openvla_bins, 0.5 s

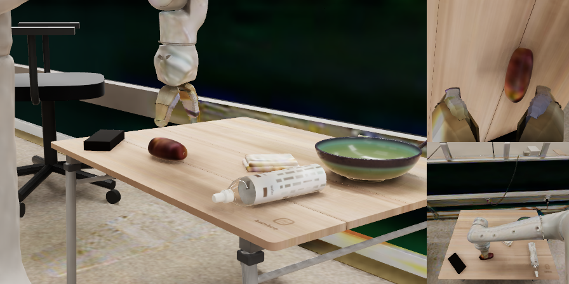R -76 -50 1340, 1 97 24, -60 20 -77, 96. Camera 323, 0 -98 -21

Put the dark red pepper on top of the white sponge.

119 135 117 125 144 134 207
